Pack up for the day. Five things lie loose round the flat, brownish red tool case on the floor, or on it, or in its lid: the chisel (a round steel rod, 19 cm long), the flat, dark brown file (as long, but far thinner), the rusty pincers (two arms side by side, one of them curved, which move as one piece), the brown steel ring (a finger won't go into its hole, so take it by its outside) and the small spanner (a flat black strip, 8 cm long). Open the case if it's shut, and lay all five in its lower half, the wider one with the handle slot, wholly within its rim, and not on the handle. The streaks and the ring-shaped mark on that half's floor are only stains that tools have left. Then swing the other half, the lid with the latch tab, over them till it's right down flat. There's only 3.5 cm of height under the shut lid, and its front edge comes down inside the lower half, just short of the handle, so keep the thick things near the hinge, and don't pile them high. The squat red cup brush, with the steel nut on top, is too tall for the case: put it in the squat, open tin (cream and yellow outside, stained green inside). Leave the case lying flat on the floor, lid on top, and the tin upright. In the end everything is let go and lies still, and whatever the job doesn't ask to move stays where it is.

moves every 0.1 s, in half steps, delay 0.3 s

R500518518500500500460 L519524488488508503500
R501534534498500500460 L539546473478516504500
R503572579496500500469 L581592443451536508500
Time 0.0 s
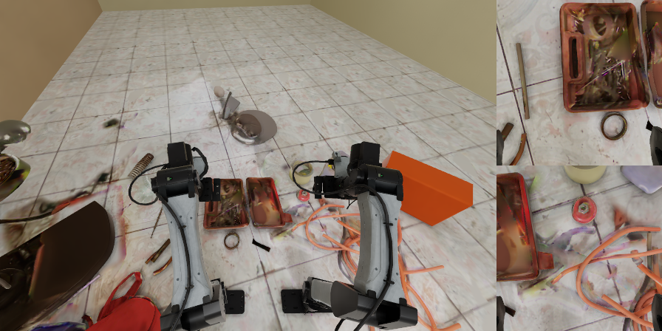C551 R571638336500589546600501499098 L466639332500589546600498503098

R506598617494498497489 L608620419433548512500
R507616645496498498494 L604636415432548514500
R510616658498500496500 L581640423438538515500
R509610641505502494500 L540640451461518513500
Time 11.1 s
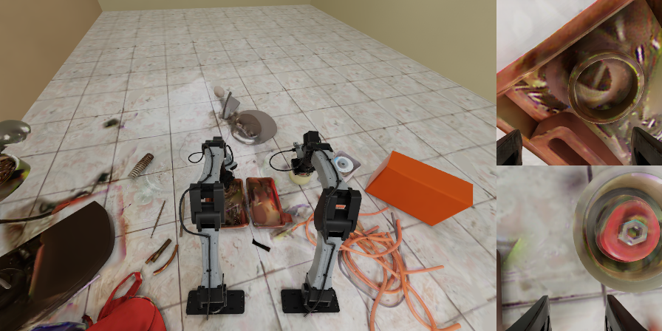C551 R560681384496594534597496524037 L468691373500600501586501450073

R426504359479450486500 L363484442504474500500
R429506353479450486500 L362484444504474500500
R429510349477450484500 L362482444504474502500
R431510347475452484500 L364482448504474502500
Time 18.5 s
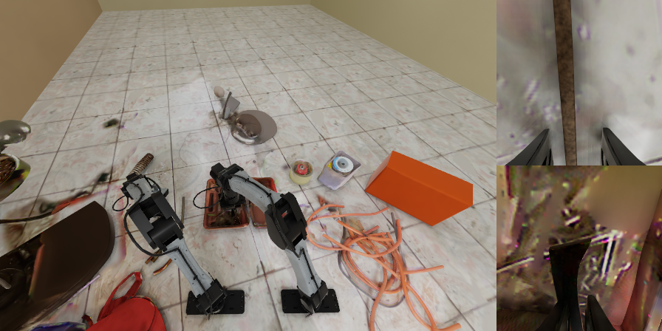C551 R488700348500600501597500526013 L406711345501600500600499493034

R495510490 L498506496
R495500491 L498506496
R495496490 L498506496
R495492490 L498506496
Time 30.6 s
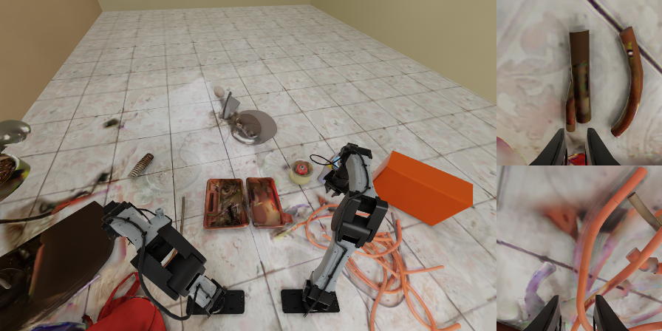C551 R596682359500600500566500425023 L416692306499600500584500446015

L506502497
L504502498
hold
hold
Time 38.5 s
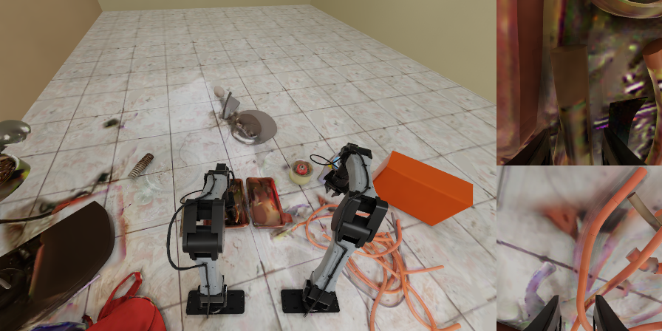C551 R596682359500600500566500425023 L479702349500600501597500523035

L373448487494506501500
L339484480490510503500
L331504483488516503500
L342516490488520501500
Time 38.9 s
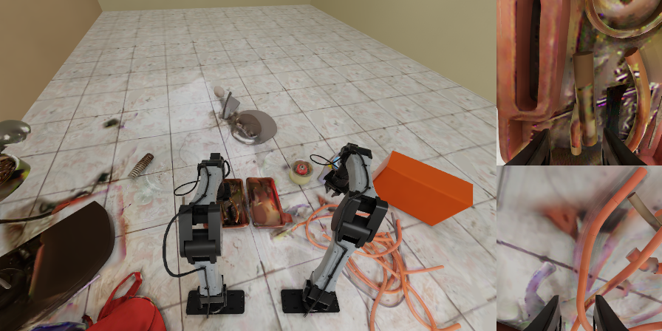C551 R596682359500600500566500425023 L470688352501600505597498524035

L352524497488522501500
L388534494488520499500
L422538495490518499500
L463536493490516497500
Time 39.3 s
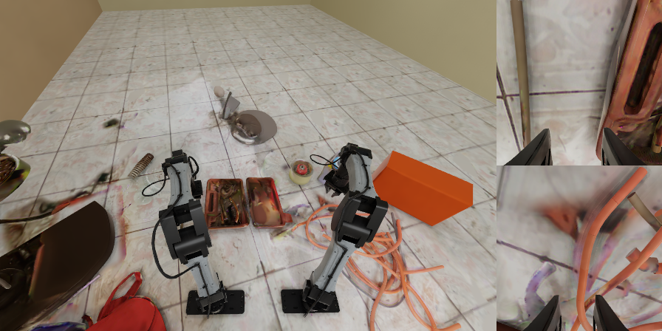C551 R596682359500600500566500425023 L442685350499600504597500523035

L482530496490512497500
L492524497492508497500
L492522497492504499500
L492524495492502497500
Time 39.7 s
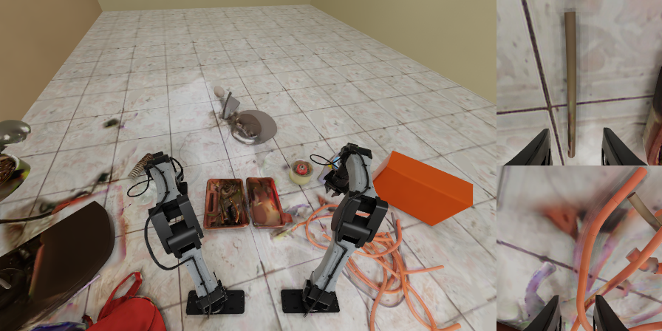C551 R596682359500600500566500425023 L433687350500600503599500516035

L492524495492500497500
L494522495494500497500
L494512495
L496504498
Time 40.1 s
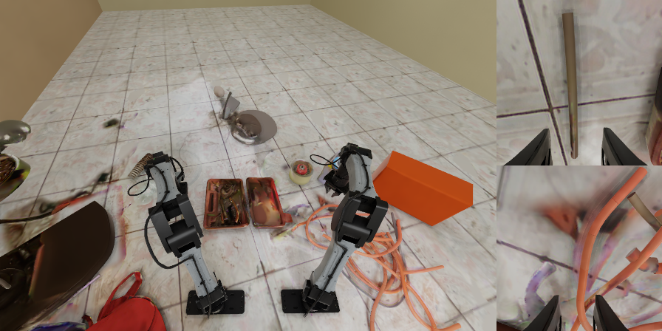C551 R596682359500600500566500425023 L433689350500600501599499514035

hold
hold
hold
L494516501504500502509
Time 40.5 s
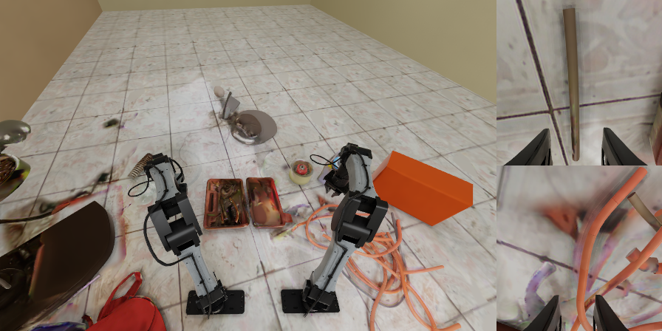C551 R596682359500600500566500425023 L432690350501600500599499514035

L488532503506500505509
L489558491506500505506
L488570481506500505500
L491566483506500505500
L490552495509500507500
L491534509511500507500
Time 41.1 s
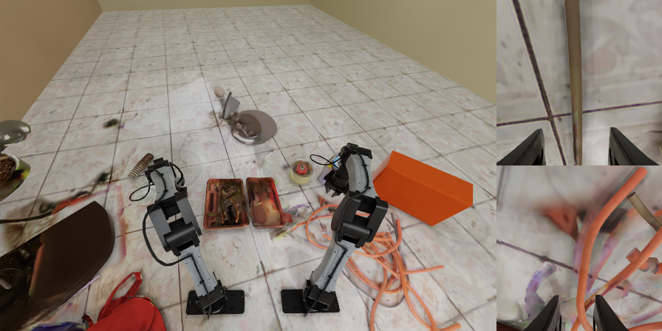C551 R596682359500600500566500425023 L432700346502600498599498515044

L495530510510500505500
L497520508508500503500
L500518502504500502500
L500512500
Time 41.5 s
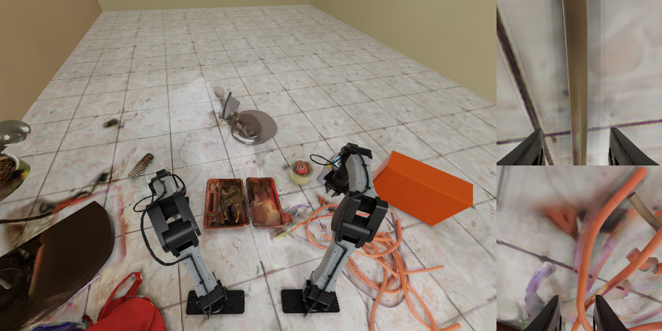C551 R596682359500600500566500425023 L432708344501600498599499515044

L502508500
L502504500
L502504498
L502504498
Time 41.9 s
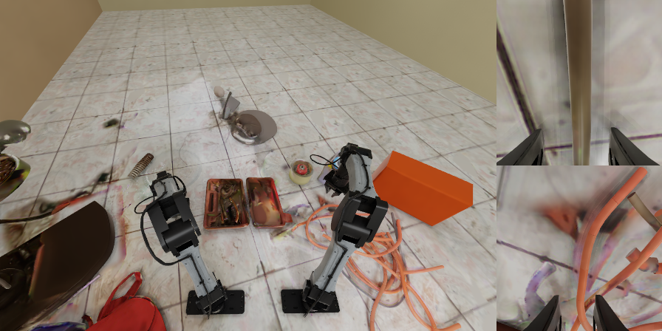C551 R596682359500600500566500425023 L432710345500600499599500515044

L502504498
L502504498
hold
hold
hold
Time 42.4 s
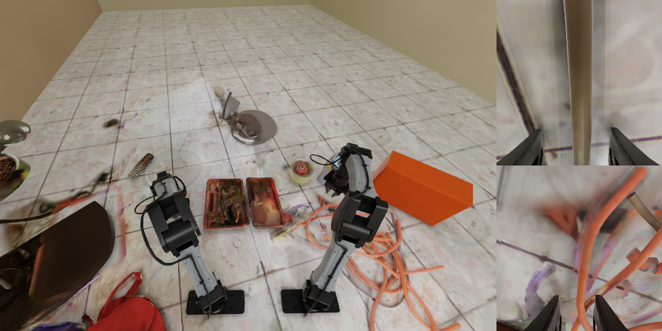C551 R596682359500600500566500425023 L432710344500600499599500515044

hold
hold
hold
L500498500500500500460
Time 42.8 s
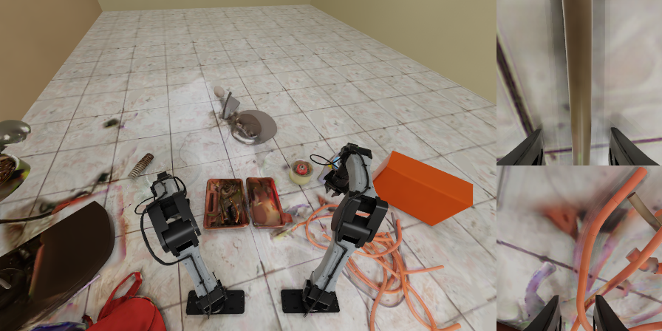C551 R596682359500600500566500425023 L432711344500600500599500515044

L500498500500500500460
L500498500500500500478
L500498500500500500488
L500498500500500498488
L502498500500500498488
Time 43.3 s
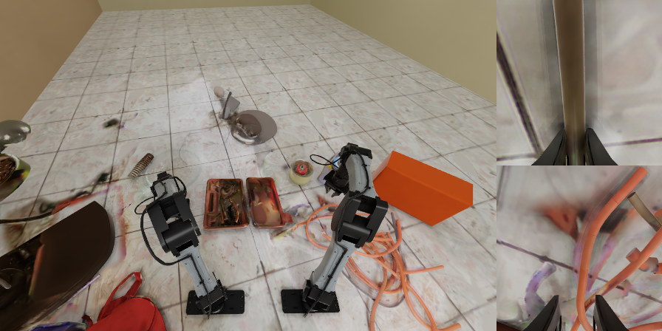C551 R596682359500600500566500425023 L432711344500600499599500515013

L502480500
L502464500
L527420508
L553378519
L599364533506500503490
L643368541508500503490
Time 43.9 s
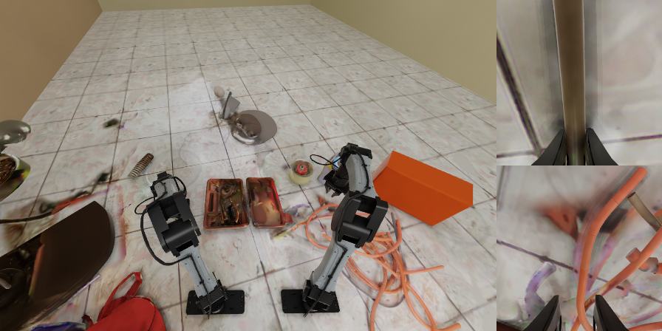C551 R596682359500600500566500425023 L432709343501600497599499515013

L668410535
L668448527500492498490
L660470528500488498490
L655474536502486498490
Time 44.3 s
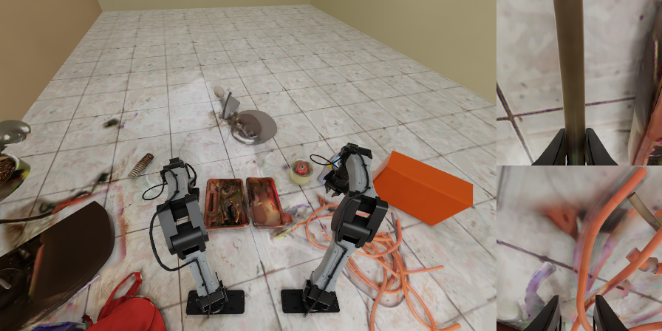C551 R596682359500600500566500425023 L451693351499600500600501509013

L647476543506486499490
L641484543504484498490
L612494532500484498490
L588494524500486498490
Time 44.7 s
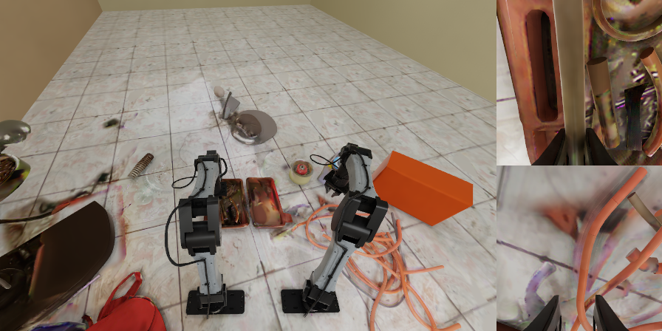C551 R596682359500600500566500425023 L478690355499600500600501508013

L553492519502488498490
L531492517504490498490
L514512519506492499490
L510534521506494499490
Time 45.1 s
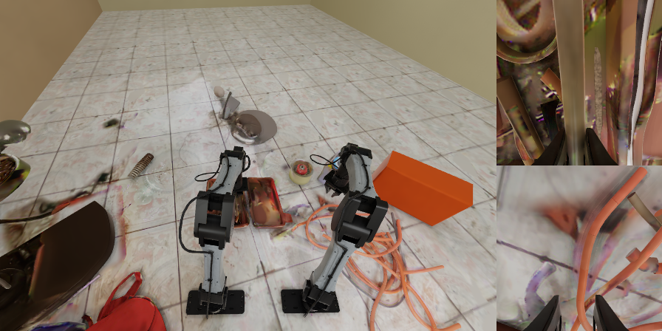C551 R596682359500600500566500425023 L495690359500600500599500510013

L507554517504496498490
L505568510
L505562509
L507550511502498498490
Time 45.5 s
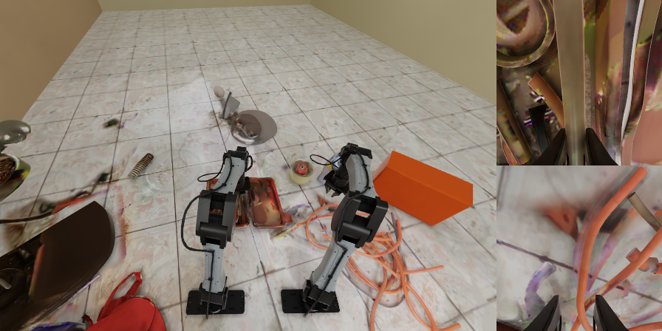C551 R596682359500600500566500425023 L495694360500600501599500513013

L507532513
L507522511502498498490
L508512505
L508508505
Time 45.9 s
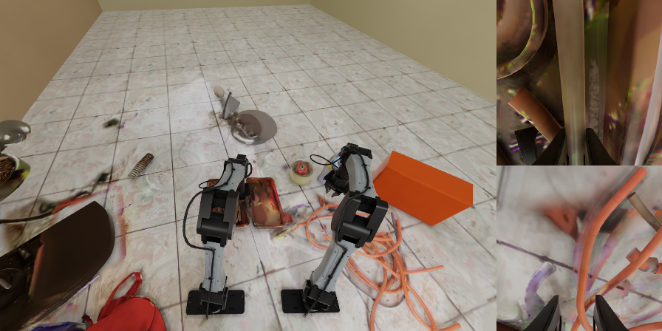C551 R596682359500600500566500425023 L495703359500600499599500513013

L506506505
L506506505
L506506505
L508506505
L506506505
L504504504
hold
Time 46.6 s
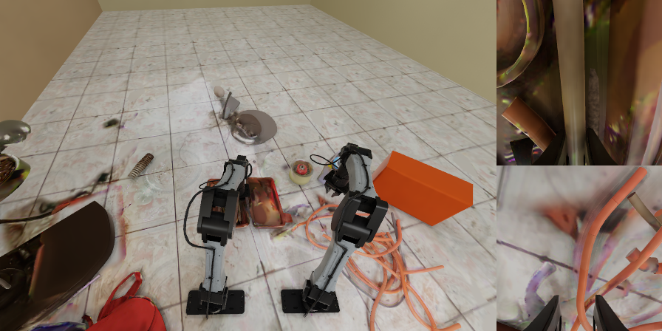C551 R596682359500600500566500425023 L495704359500600499599500514013

hold
hold
L498496500
L498496500
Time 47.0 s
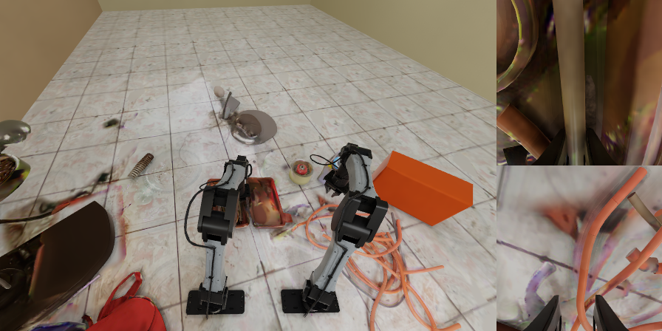C551 R596682359500600500566500425023 L496705360501600499599499515013

L498496500
L498496500
L498496500
L498496500
L498496500502500502514
L498496500502500502510
L498496500502500502508
hold
L502478498
L502460498
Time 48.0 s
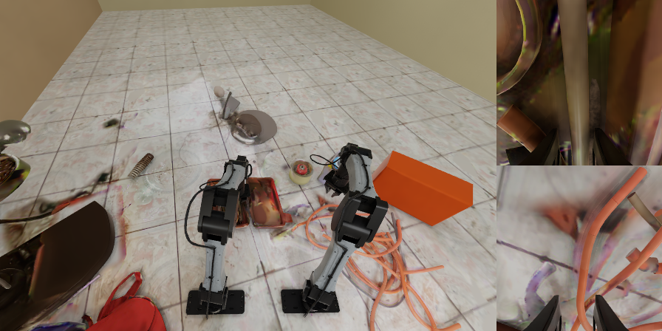C551 R596682359500600500566500425023 L495705360500600499599500515023

L512416495500510500500
L525378492500520500500
L561378473497554506500
L589398450491582511500
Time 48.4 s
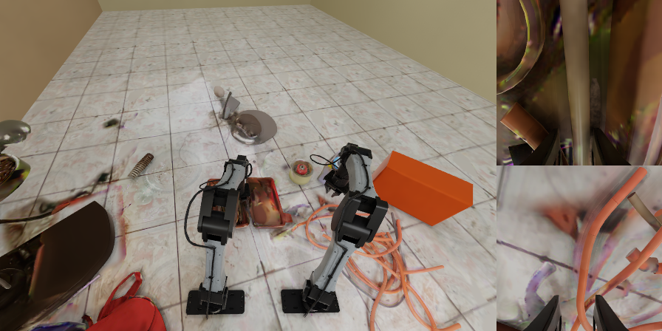C551 R596682359500600500566500425023 L495701361500600500599500515023

L613446430484608519500
L617480428482622522500
L612502434482626524500
L609512444484628525500
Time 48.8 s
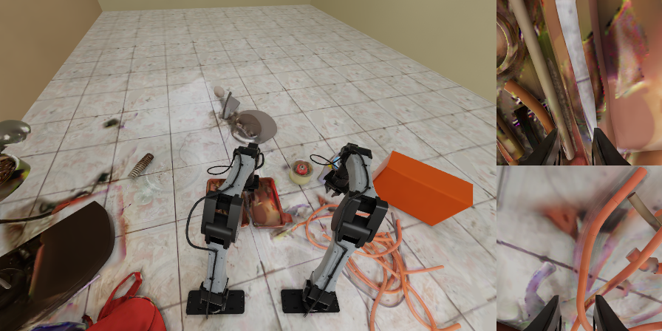C551 R596682359500600500566500425023 L509683359497600504598503481023

L611518452484628527500
L613518454486630527500
L606520457486624525500
L598522459488618525500
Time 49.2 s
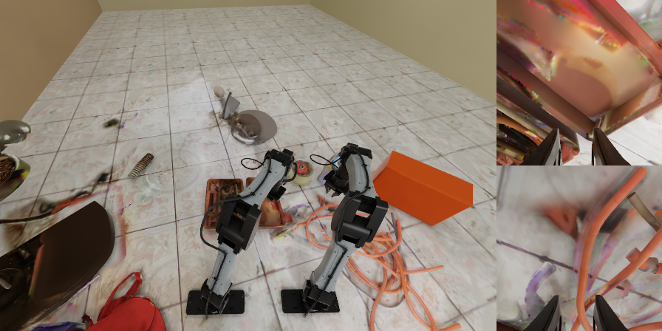C551 R596682359500600500566500425023 L530681349489599505565511425023

L567534470488592523500
L544546478488570519500
L517540489491542515500
L502532498491522509500
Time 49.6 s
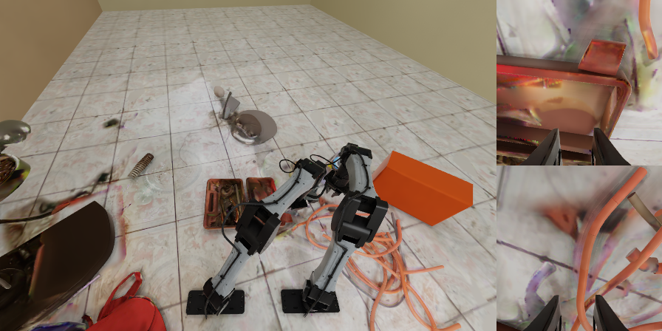C551 R596682359500600500566500425023 L549682342485598511510513401023

L498526502493512507500
L498526500493506505500
L500526500493504505500
L500526500494502503500
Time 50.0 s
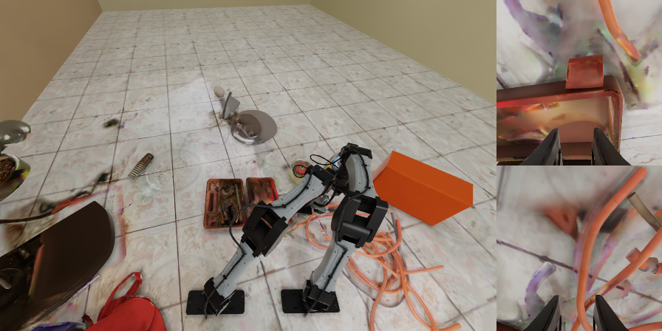C551 R596682359500600500566500425023 L551684341482598512493511401023

L500522500494502503500
L500514500
L500506498
hold
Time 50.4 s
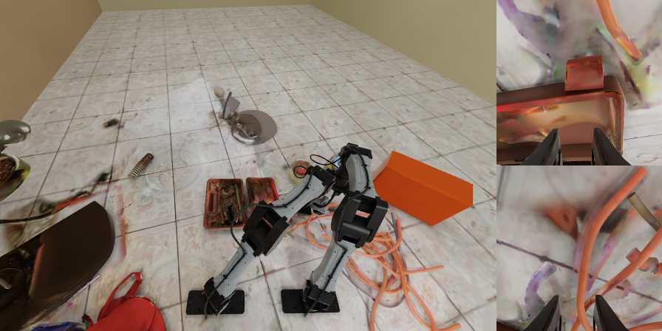C551 R596682359500600500566500425023 L551686341480597511491509401023

hold
hold
L500520500496498502537
L500538500493498505537
L498570500489498511519
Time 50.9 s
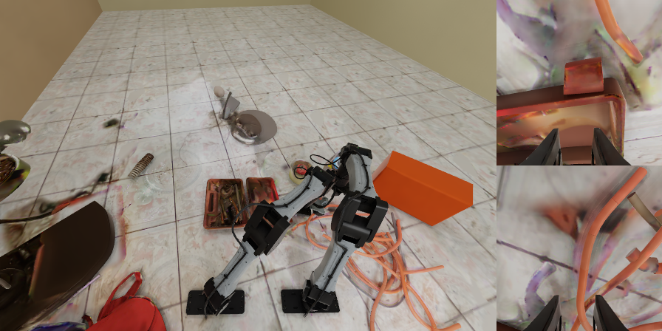C551 R596682359500600500566500425023 L551687341480597511490509401023

L496594500485498515500
L492588499487498511500
L492572501491498505500
L492540501
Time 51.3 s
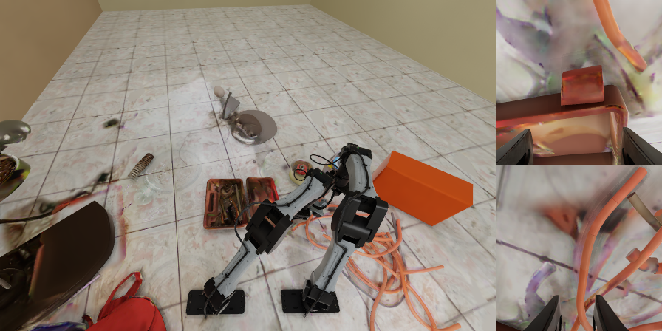C551 R596682359500600500566500425023 L551695341475597506490504401059

L500522504
L502510502
L502502502
hold
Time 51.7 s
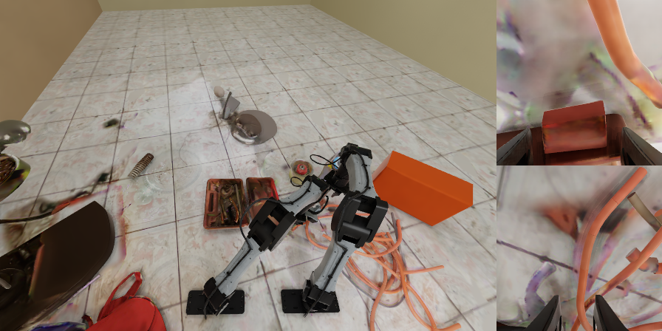C551 R596682359500600500566500425023 L549705341472596502491499400059

hold
L498496498
L498496496
L498496498
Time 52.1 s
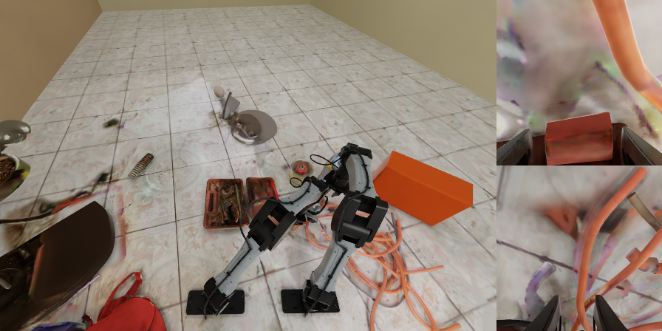C551 R596682359500600500566500425023 L550706341473596503491500400059

L498496498
L500494500
L500494500
L500494500
L500494500
L500494500
L500494500502500500495
L498494500502500500495
L498492500502500500491
L498492500502500500491
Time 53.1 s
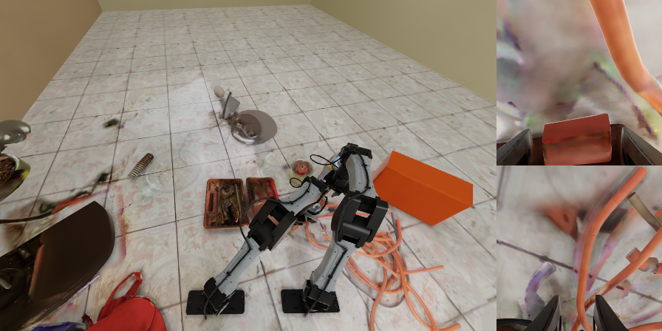C551 R596682359500600500566500425023 L550706341473596502491500400058

L500492500502500500491
L498494500502500500491
L498496500500500500491
L500496500502500500491
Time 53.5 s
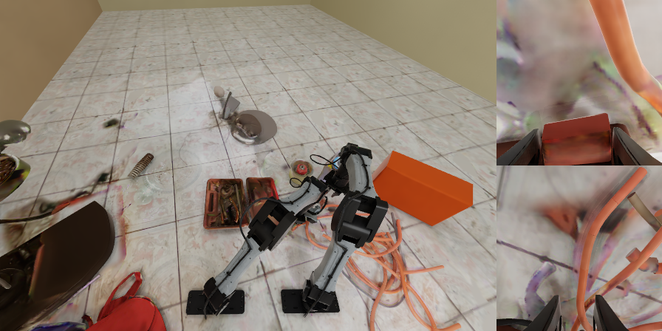C551 R596682359500600500566500425023 L550706341473596502491500400045

L500496500502500500495
L500496500502500500495
L504482500503500494495
L506466501505500490506
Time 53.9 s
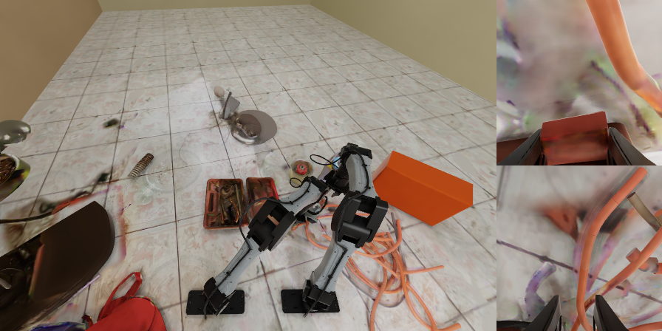C551 R596682359500600500566500425023 L550706341473596502491499400042

L502426500512500479500
L498386500517498469500
L478356496520496460500
L461346492520496458500
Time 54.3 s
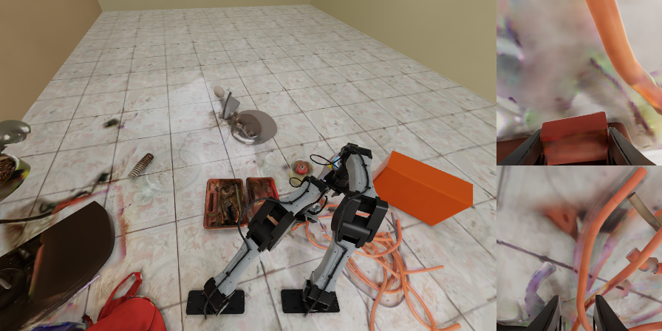C551 R596682359500600500566500425023 L550703341476597503491501400042

L439362488518494455500
L427380487514496457500
L413404484512498457500
L407418482510500455500
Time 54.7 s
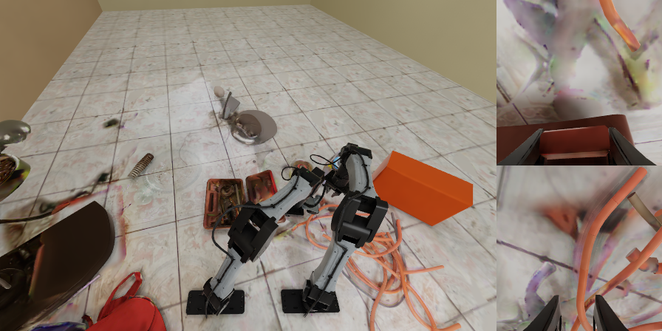C551 R596682359500600500566500425023 L542679339496599515497515401042

L397440479508502455500
L394452478508504453500
L392478478506506452500
L391496480508508453500
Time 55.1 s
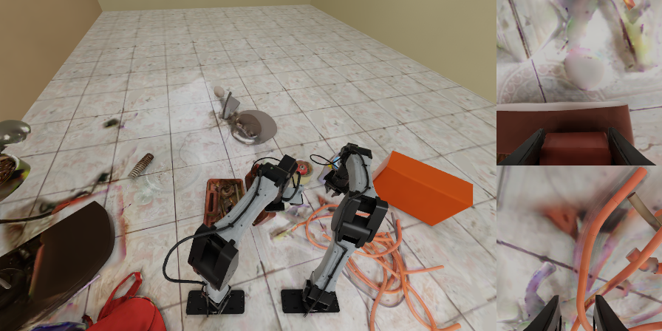C551 R596682359500600500566500425023 L522664336516596523508522403041

L393520486508508455500
L394538491510508455500
L400564497508506459500
L401584501508504461500
